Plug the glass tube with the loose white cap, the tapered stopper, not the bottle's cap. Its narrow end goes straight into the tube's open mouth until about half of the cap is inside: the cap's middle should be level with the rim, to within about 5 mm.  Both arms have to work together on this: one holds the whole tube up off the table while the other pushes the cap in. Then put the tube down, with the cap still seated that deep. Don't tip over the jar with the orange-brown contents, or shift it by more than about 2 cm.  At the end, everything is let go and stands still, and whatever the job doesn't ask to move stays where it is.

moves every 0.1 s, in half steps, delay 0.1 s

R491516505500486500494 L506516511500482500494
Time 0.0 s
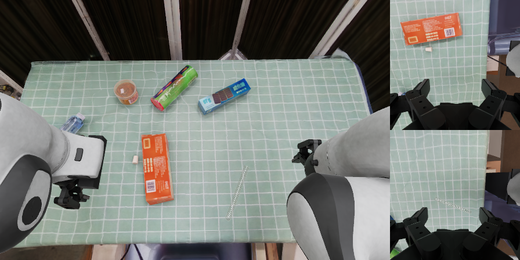C569 R566641274500600499498499400085e564555156 L444643276500600497498497400085e439555160

R481534508500472500494 L508532520500466500494
R465564516500450500484 L516560539500436500486
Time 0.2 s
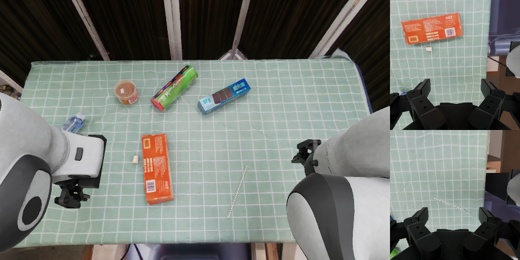C569 R565642274500600499503499400079e564554157 L444643277500600498503498400079e439554161

R454590520500434500489 L523586551500416500489
R449610523500424500480 L527606560497402499482
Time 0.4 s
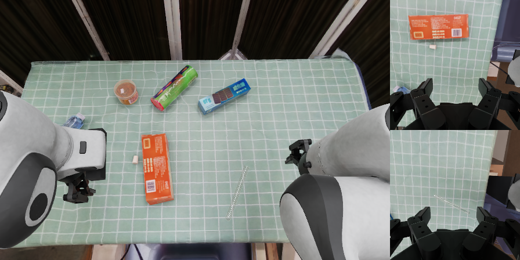C569 R563645275500600500513500401072e565554159 L445645279500600500517500401072e440553163

R449618523500420500489 L531614563497396499489
R453620522499418498479 L529618564497394499482
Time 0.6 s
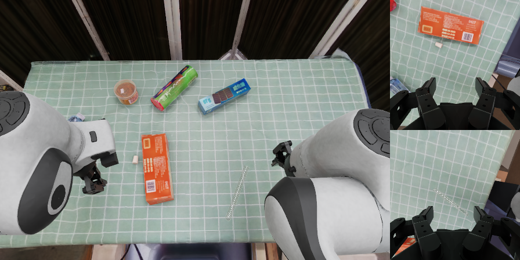C569 R558652277500600500532500405063e567552163 L447652284500600501540500409061e443551170

R455620521499418498488 L529618564497394499490
R458624522499420498481 L527622560496396497483
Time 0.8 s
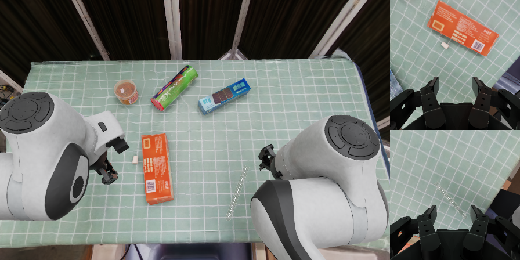C569 R554660278500600500551500414053e568550170 L449660288500600501563501423051e445549178

R459626521499422498488 L527624560496398497491
R465634519499426498485 L528630558496402497486
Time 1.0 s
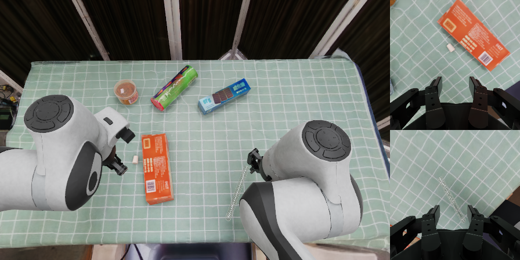C569 R551669280499600500567500426044e568548178 L450668292499600501581502442042e446547187

R471640518499430498491 L528638558496406497493
R481632512499444498492 L520634546496424497494
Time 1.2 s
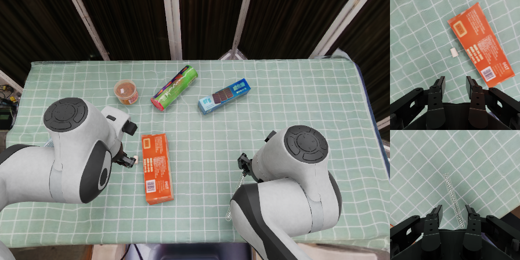C569 R548677281499600500579501439035e567547187 L452677295499600502593501464033e446547197

R491622509499458498500 L517628536496442497500
R497594506499472498500 L511604526496460497500
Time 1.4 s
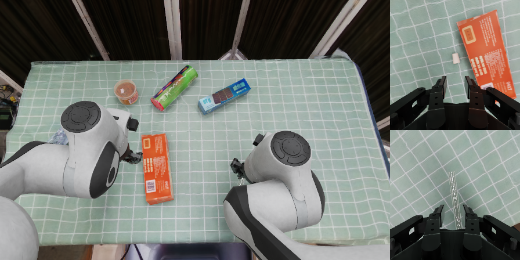C569 R546687282500600500587500451031e565547197 L453686298499600501598501482030e444548208

R500572504500480500500 L508580519496474497500
R500544504500488500500 L506550515499484498500
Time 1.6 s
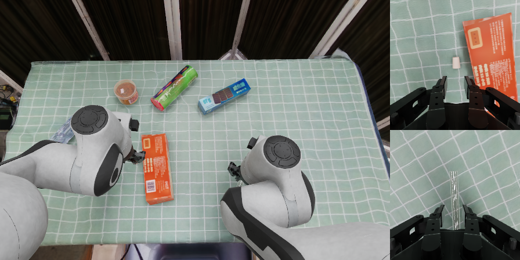C569 R546694282500600499590500457030e563548204 L454693299499600500600501492029e442549216

R498522505501492502500 L504528512500490500500
R497510506 L501514511
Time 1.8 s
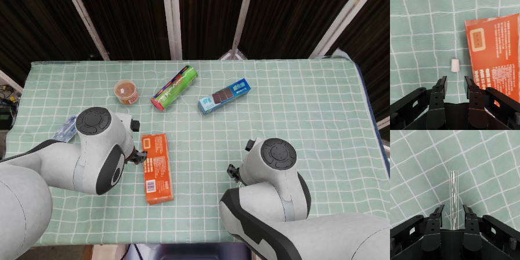C569 R546697282501600499591499459030e562548208 L454696299500600500600500495029e441551220

R497504506 L500508509
R497504506 L499508507
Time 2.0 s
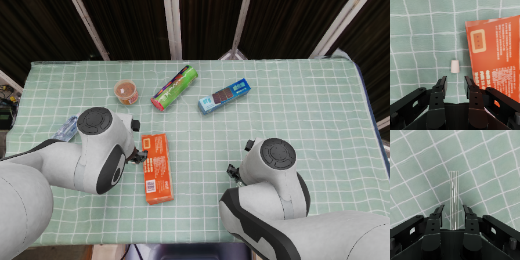C569 R546697282501600499592499460030e562548209 L454697300500600500600500496029e441551221

R497504504 L500510504
R497504504 L499510503
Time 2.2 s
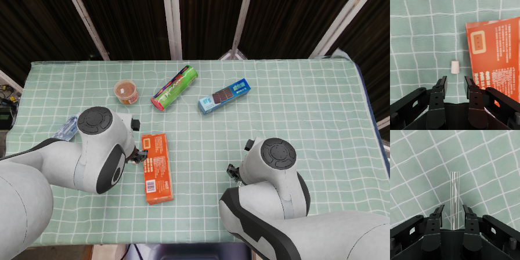C569 R546697282500600500592500461030e562548209 L454697300500600500600500497029e441551221

R498504501 L499510503
R500504500 L499506503
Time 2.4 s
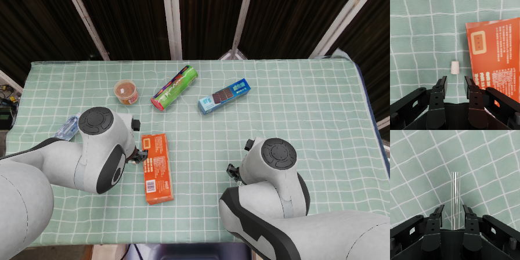C569 R546697283500600500592500461030e561549209 L454697300499600500600501497029e441551222

L499504503
hold
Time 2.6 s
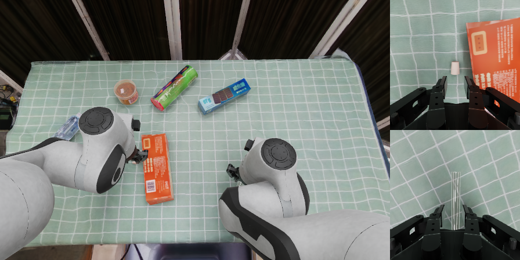C569 R546698283500600500592500461030e561549209 L454698300500600500600500498029e441551223

hold
hold
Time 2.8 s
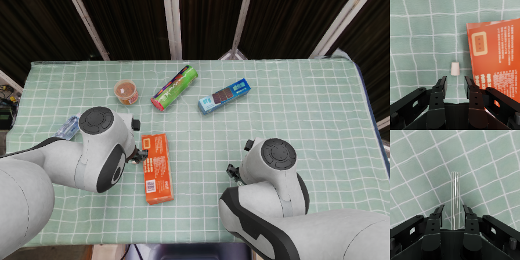C569 R546698283500600500592500461030e561549210 L454698300500600500600500498029e441552223

hold
R500516496 L498514496501500484500
R502534490 L497530495499500469500
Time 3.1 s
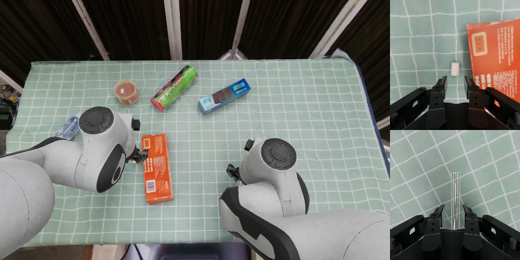C569 R546698283499600500592500461030e561549210 L454698301501600500600499498029e440552224

R502548487 L495544491499502464500
R503556485 L493552488499504469500
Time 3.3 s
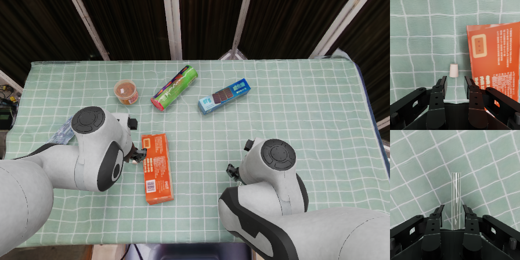C569 R546700283499600500592501461030e561549212 L454700301508600500600492499029e439552225

R502552487 L499548489500506479500
R501544488 L509542491500506487500
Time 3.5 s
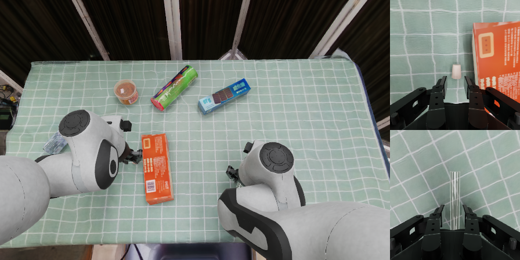C569 R546703282499600500592501461030e559550215 L452703300515599500599485500029e437554228

R498530492 L513528495501506493500
R495520496 L515518499502504495500
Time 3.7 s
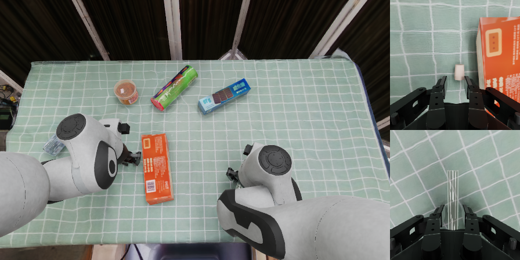C569 R547707281500600500592500461030e558552219 L452707300517599499599483499030e435555231

R494510497 L512510501502504495500
R495506498 L509506500
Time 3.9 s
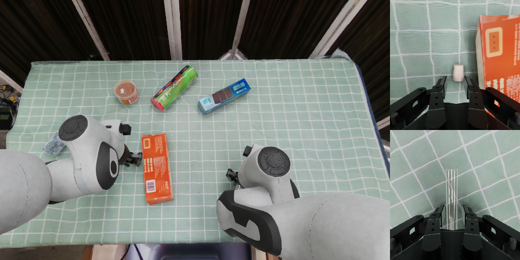C569 R547709281500600500592500461030e558552221 L453708300517598499598483499029e435556232

R495502498 L509504500
R495502498 L507500501
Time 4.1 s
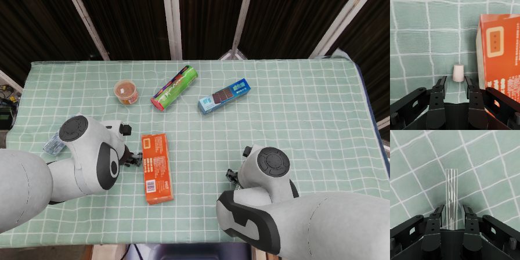C569 R547709281500600500592500461030e557552221 L453708300518598499598482499029e435556233

R495500498 L507500501
R495500498 L507500501
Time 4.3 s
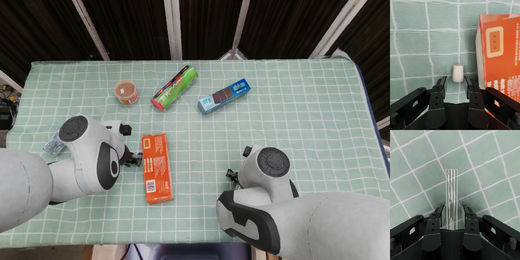C569 R547709281500600500592500461030e557552221 L453708300518598499598482499029e435556233

R496502500500500500470 L504502500502502499470
R498504501500500500470 L503504501500502500470
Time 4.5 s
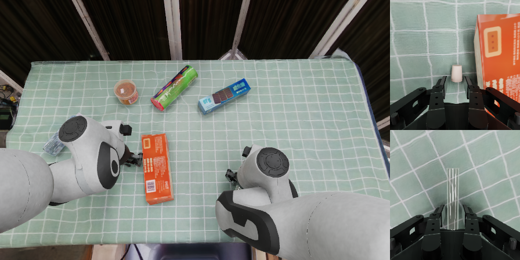C569 R546709281500600500592500461027e557552221 L454708300519598500598481498026e435556233

R500504500500502500473 L502504499500502500475
R503504501500502500481 L502504499500500500482
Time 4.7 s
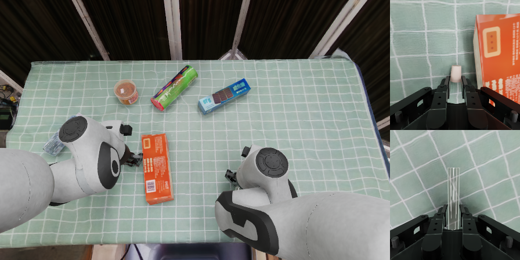C569 R546709281500600500592500461019e557552221 L454708300519598500598481498018e435556233

R502504499499502498481 L502504499500500500482
R502504499499502498481 L502502499500500500482
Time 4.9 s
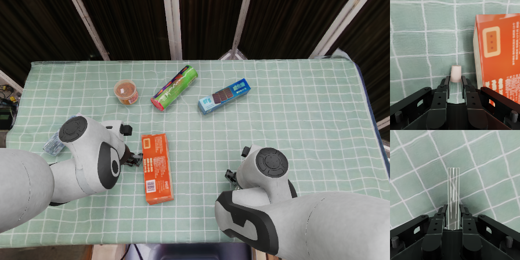C569 R546709281500600500592500461019e557552221 L454708300519598500598481497018e435556233

R502504499 L502502499
R502504499
R502504499
R502504499
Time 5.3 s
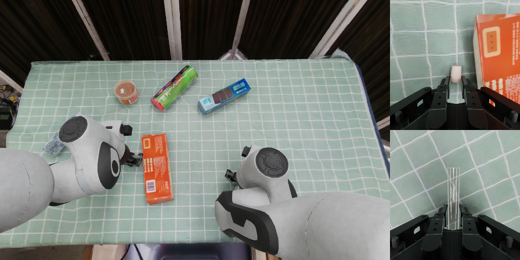C569 R546709281500600500592500461019e557552221 L454708300519598500598481497018e435556233

R504504498
R504504498
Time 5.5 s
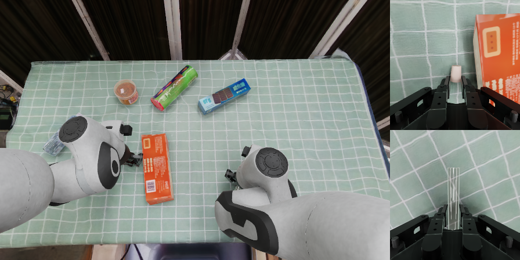C569 R546709281500600500592500461019e557552221 L454708300519598500598481497018e435556233

R504504498
R504504498
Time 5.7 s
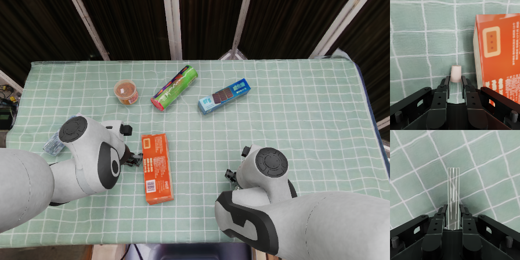C569 R546709281500600500592500461019e557552221 L454708300519598500598481497018e435556233

R504504498
R504504498
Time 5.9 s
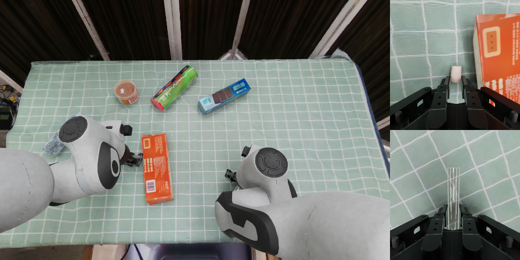C569 R546709281500600500592500460019e557552221 L454708300519598500598481497018e435556233

R504474498 L502484499
R504446498 L502466499
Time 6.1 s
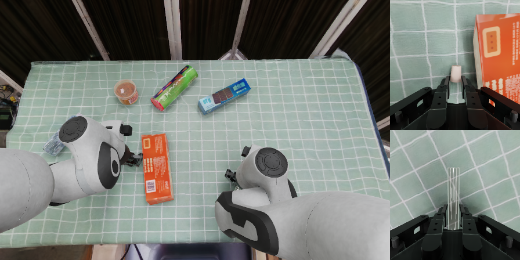C569 R546709281500600500592500460019e557552221 L454708300519598500598481497018e435556233

R503396501499502498490 L502432499
R500348500500506500490 L498400496
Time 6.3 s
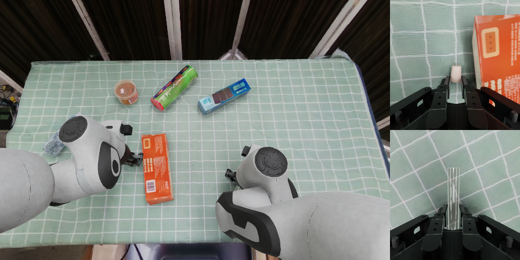C569 R546707282501600499592499460019e558551218 L455707300520598500598480498018e435555231

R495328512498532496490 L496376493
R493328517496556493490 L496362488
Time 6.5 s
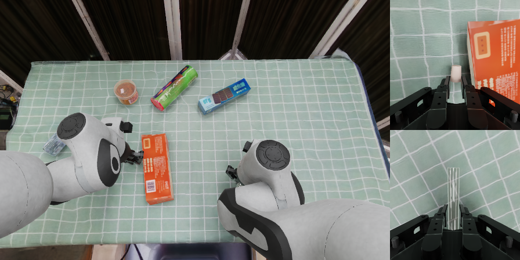C569 R545697284501600499590498456019e561549210 L455701301521598500598479498018e437553227

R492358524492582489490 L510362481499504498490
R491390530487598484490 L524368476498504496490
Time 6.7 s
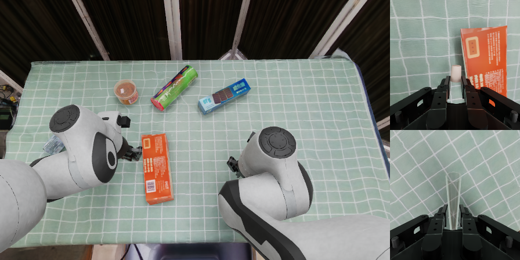C569 R545688286502600498583497444019e563547203 L456695302521598501598479497018e440551221

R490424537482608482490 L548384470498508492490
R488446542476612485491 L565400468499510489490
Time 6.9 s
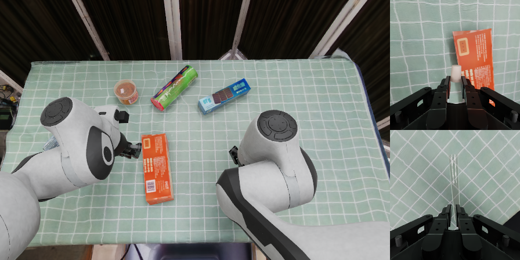C569 R543680288504600494565493425005e564547200 L458686302522597501597478496018e443549213

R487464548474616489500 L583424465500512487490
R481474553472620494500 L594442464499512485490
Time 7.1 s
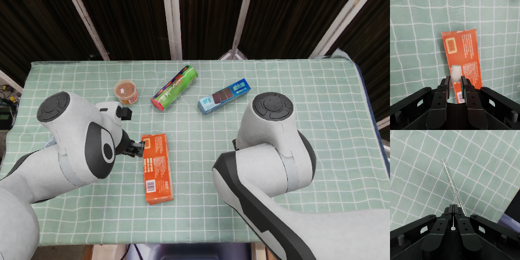C569 R543676291506599489540487409001e563547202 L463680301526597501596474494018e445548208

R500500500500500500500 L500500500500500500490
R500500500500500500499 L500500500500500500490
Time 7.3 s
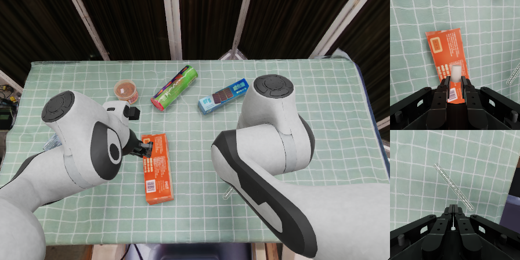C569 R543675297503598483513482402001e561548208 L471677300529596501595471491018e447547205

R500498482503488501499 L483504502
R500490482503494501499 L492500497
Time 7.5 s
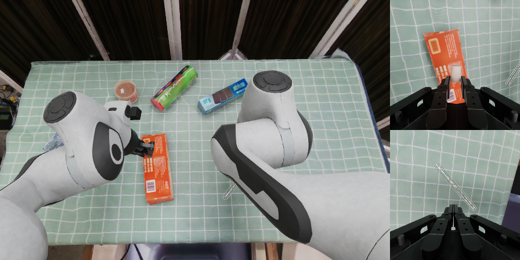C569 R542676296504598482515482403001e561549209 L469677300529596501595471492018e447548205

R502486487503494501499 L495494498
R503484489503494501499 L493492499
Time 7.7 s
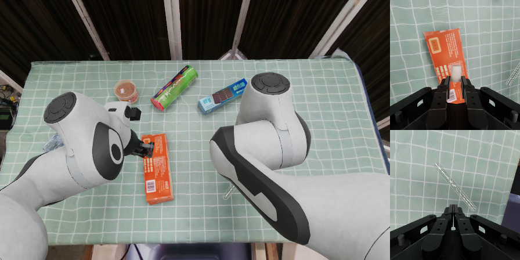C569 R542677296504598482516482403001e561549209 L469678300529596501595471492018e447548206

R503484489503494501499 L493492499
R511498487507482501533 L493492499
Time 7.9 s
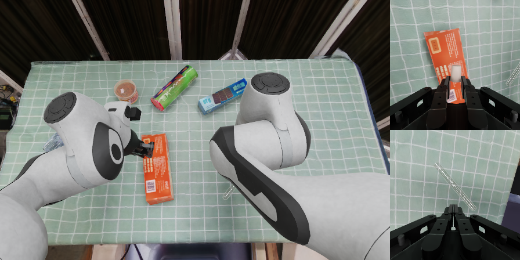C569 R542677296504598482516482403001e561549209 L469678300529596501595471492018e447548206

R518512486510470502533 L495492498
R527538483514452504531 L494494497
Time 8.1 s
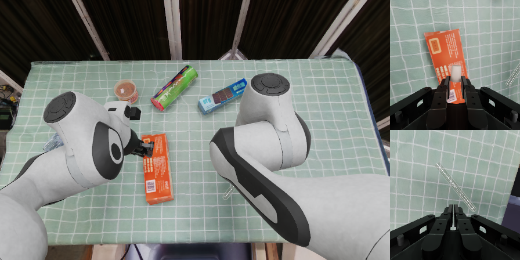C569 R542677296504599484520483403008e561549209 L469678301529596501595471492018e446548206

R534558480515436508522 L495494496
R539572480516428510514 L497494495
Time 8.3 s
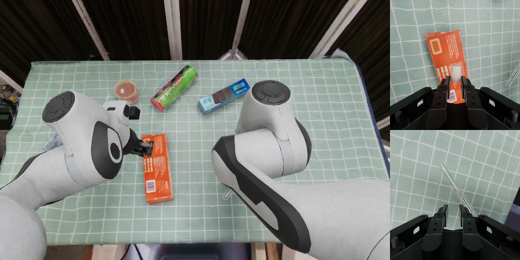C569 R544680295505599488532487406024e561548208 L469678301529596501595471492018e446548206

R543578479516424510506 L499494494
R539570484515432510500 L501496493
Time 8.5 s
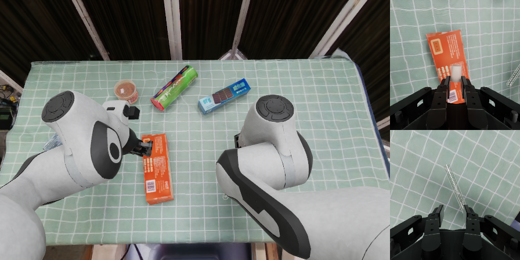C569 R546685294504600494550492413034e562548209 L468678301529596501595471492018e446548206

R534562487512440510500 L501496493
R523546492506456508500 L501498493
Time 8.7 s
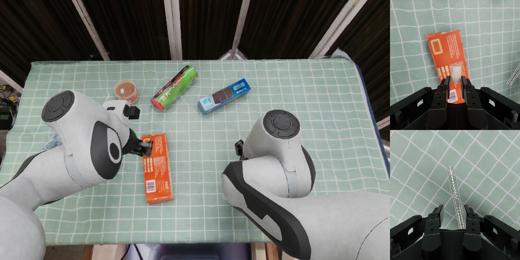C569 R549691293503600498564497424034e562549210 L469677301529596501595471491018e446548205

R516534496504468507500 L500500496
R507520501503482505500 L500502496
